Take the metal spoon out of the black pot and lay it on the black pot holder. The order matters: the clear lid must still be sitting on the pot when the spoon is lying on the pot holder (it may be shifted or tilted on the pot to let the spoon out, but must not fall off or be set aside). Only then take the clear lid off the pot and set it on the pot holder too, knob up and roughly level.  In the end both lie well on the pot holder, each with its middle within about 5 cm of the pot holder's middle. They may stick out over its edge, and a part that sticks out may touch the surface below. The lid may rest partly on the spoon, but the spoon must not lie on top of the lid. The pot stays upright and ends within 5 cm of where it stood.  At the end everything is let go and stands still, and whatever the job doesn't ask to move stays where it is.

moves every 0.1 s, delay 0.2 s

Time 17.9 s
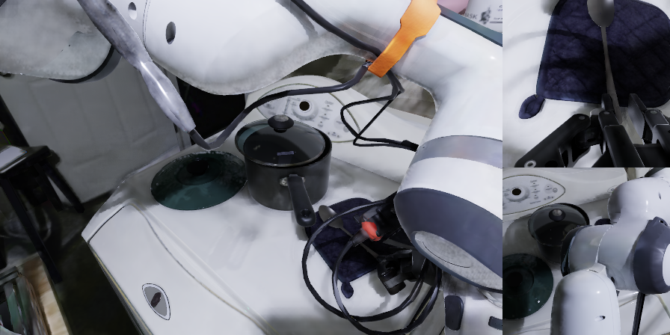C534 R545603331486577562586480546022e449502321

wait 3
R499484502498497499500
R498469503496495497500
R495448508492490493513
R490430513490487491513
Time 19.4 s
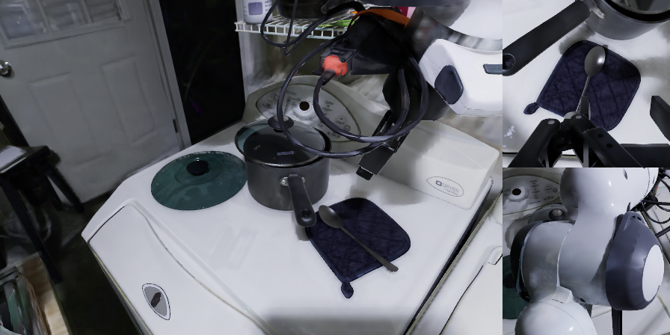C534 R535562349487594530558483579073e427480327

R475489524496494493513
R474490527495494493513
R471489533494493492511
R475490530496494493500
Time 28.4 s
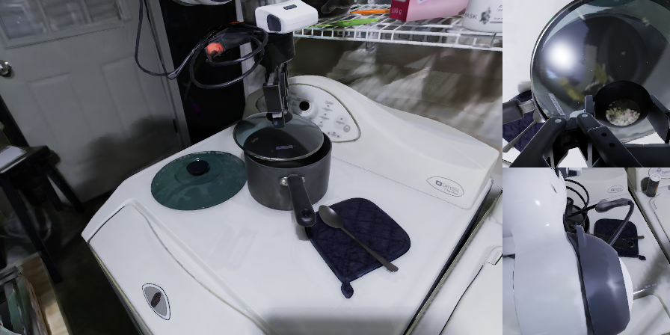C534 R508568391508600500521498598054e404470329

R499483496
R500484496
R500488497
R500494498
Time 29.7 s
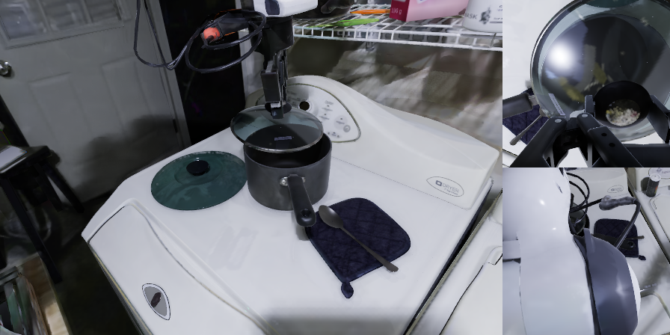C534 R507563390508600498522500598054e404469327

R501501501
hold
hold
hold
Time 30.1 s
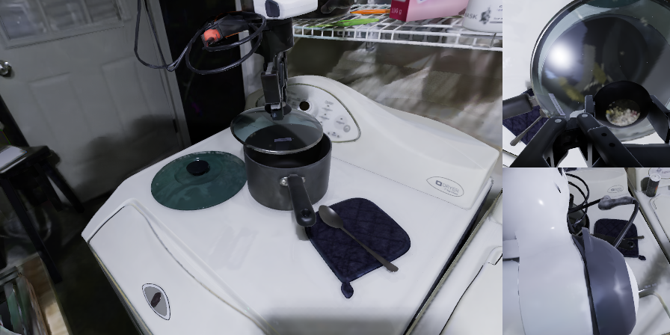C534 R507563390508600497522501598054e404469328

R510495491
R519490481500500498490
R529486471
R535483464
R537483462499498498490
R537484463
R536487465
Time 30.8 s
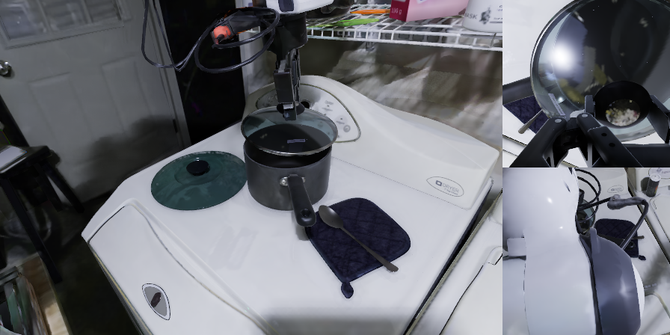C534 R516560381510599497523500597054e405470326

R537489466498498500490
R528493477
R529496478
R531497479499498501490
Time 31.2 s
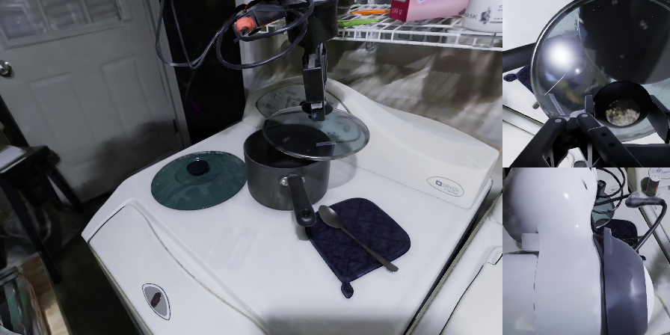C534 R526556370513599496523501597054e408470326

R535498475
R529498481
R530502479500498501490
R531506478
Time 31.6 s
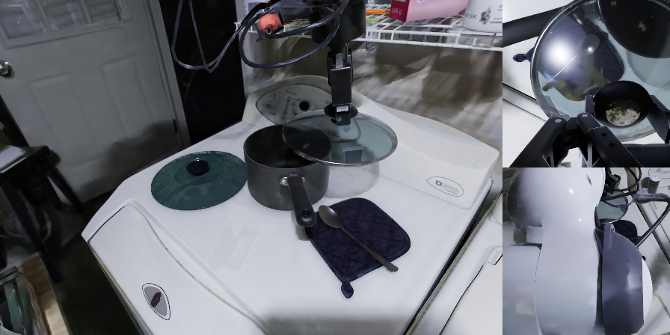C534 R534555363513599494523502597054e412472327

R534509476500498500490
R534519474
R532527475
R529531479
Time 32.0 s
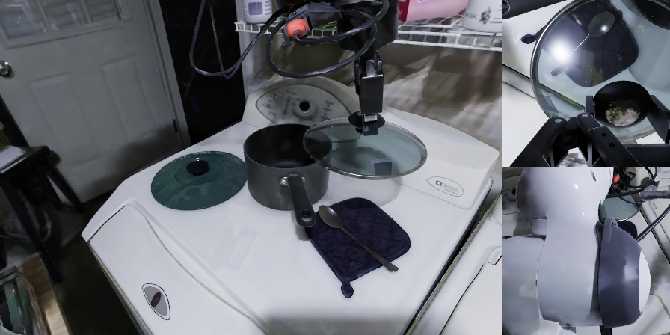C534 R541557354514599493523504597054e417475329

R521539486
R513543491
R507544495502498499490
R498547497502498499490
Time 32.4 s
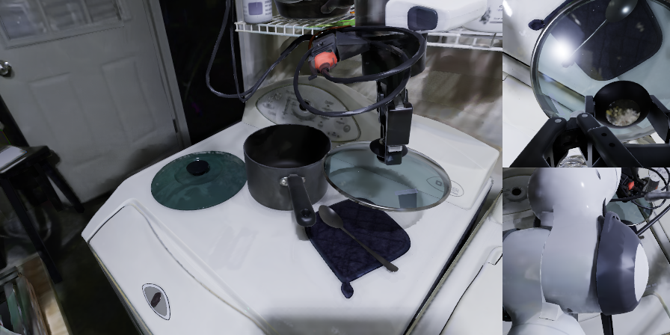C534 R547567348513599492523505597054e422479331

R493548498503498499490
R492538499504498500490
R491535499504498500490
R491530500504498500490
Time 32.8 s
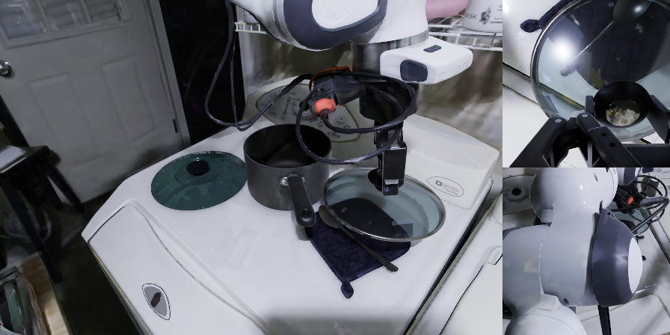C534 R546581347514599490523506597054e424481333

R494523500504499499490
R494521500504499499490
R495519499503499499490
R496516499503499500490
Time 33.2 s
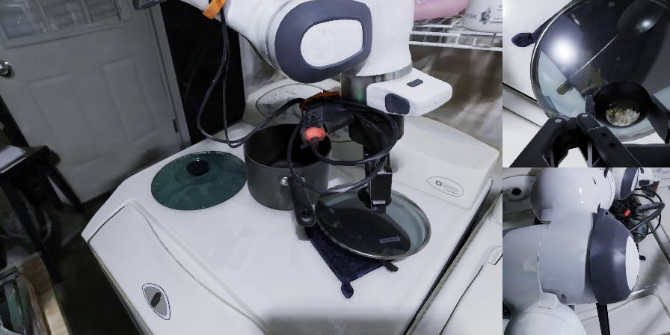C534 R543589347514599491523506597054e424482334

R496515499503499500490
R497513499503499500490
R498513499504499499490
R498512499504499499490
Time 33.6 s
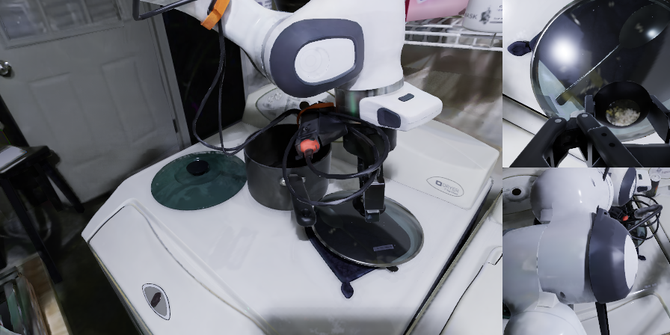C534 R542593347513599491522506597054e424482334

R498512499503499499490
R499510499503499500490
R498511499503499500490
R497512499503499500490
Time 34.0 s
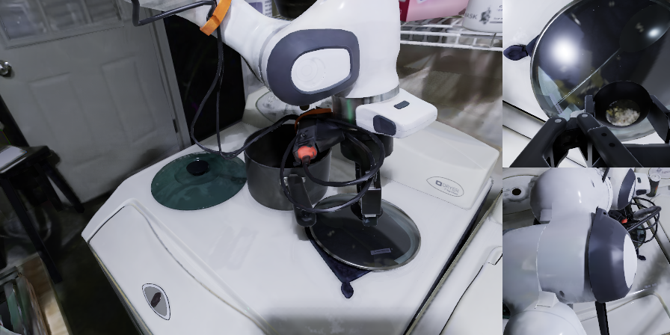C534 R542594348514599491522506597054e424482335

R497512499503499500490
R497511499503499500490
R497511499503499500490
R497511499503499500490
R496510499
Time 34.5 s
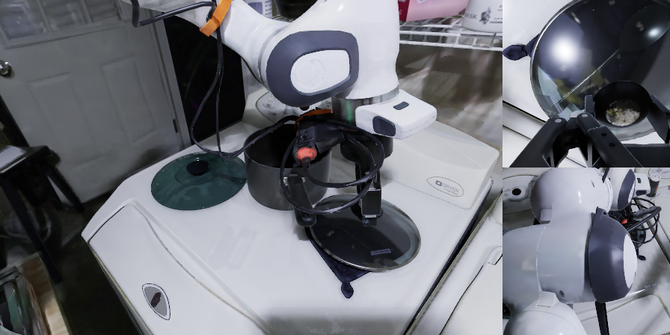C534 R542594348515599492522505597054e424482334

R495509499
R494507500
R494507500
R494507500
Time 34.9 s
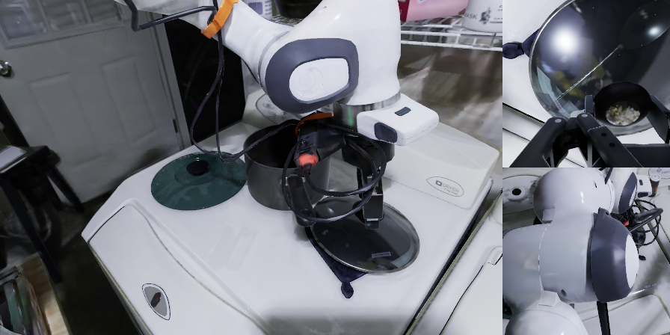C534 R542595347516599494522503597054e425482334

R494507500500500502522
R494507500500500502522
R494507500500500502522
R495505499500500502515
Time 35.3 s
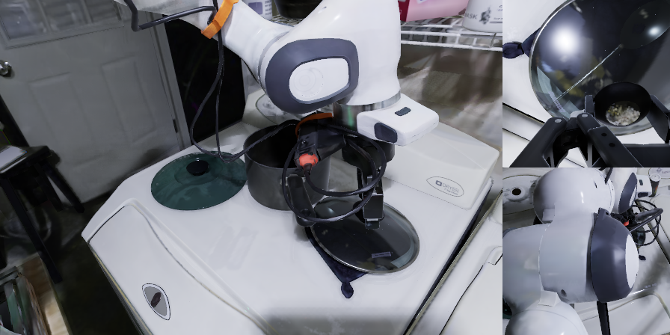C534 R542596348516599494522503597060e425482334

R500501498500500501506
R502497498
R503497498
R502497500
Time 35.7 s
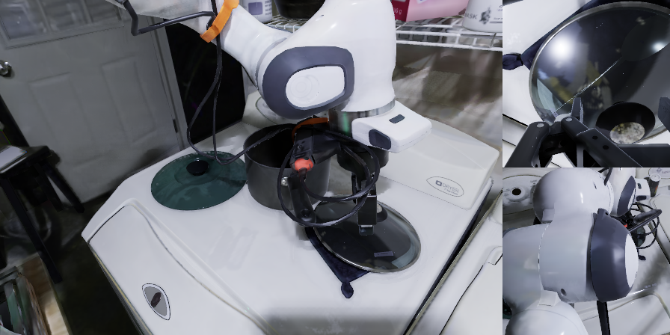C534 R540598347514599494522503598076e425483334

R502497501
R502497501
R501497501
hold
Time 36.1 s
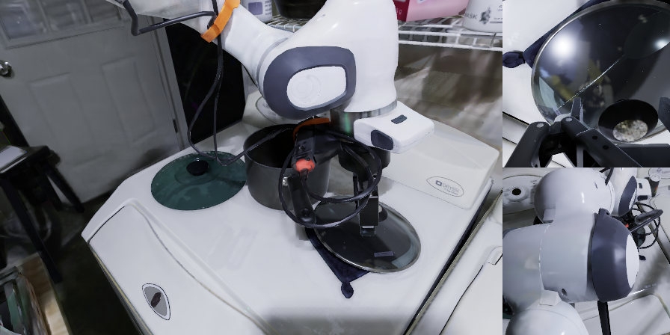C534 R541597347514599494522503598076e425483334

R497488500
R495478500
R492461498
R488447496
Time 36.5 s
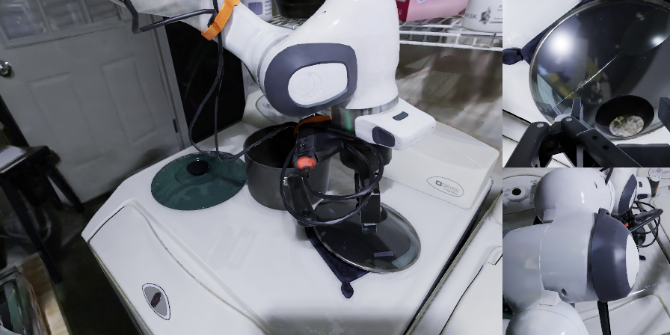C534 R541596348514599494522502598076e424481333

R484438491
R480435487
R479443486
R480452486
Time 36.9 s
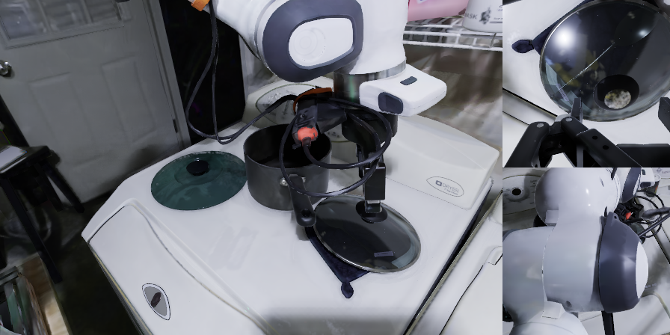C534 R540580347514599496520501598076e420477329

R483471489
R486487492
R489499494497502500500
R491504495497502500500
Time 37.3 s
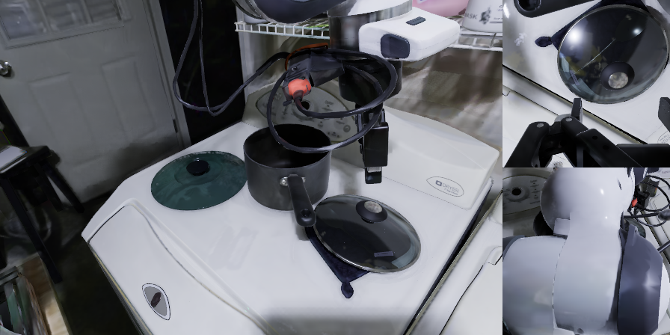C534 R537567345514599497520500598076e415472323

R492504496497502500500
R493503496497502499500
R494501497
R496500498
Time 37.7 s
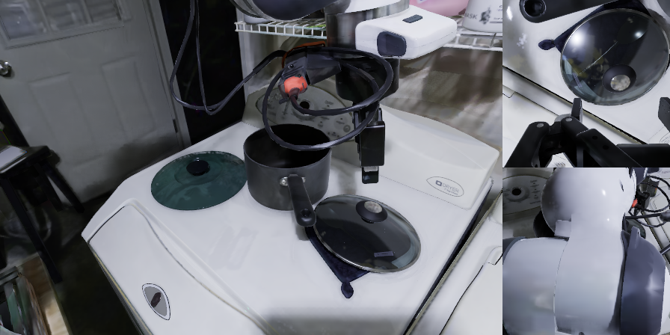C534 R536568344513599495521502598076e414471322

R499498499
R501498499
R502499500
R502500500
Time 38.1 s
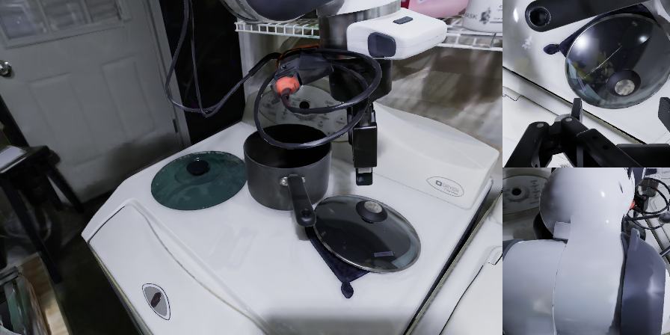C534 R535568344514599494522503597076e413471322

R502501501
R502501501
hold
hold
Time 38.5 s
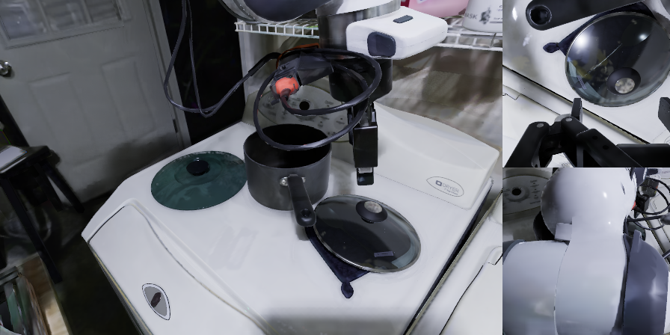C534 R535568344514599494522503597076e413471321

hold
hold
hold
hold
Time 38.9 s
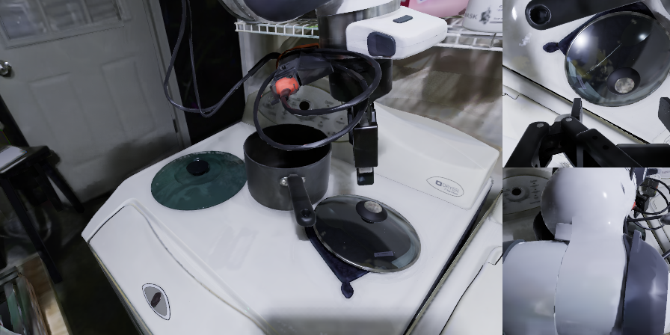C534 R535568344515599494522503597076e413471321

hold
hold
hold
hold
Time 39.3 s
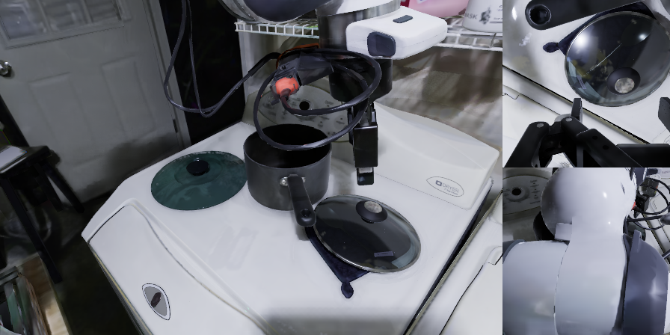C534 R535568344515599494522503597076e413471321

hold
hold
hold
hold
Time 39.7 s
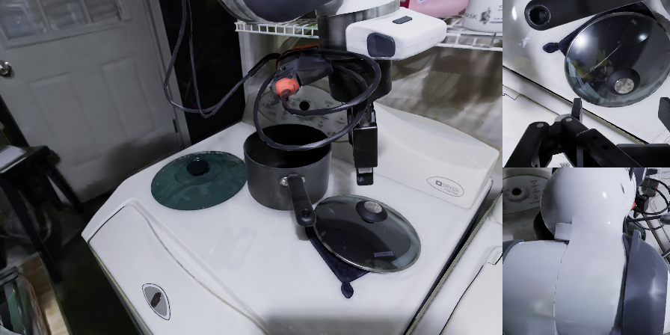C534 R535568344514599494522503598076e413471321

done
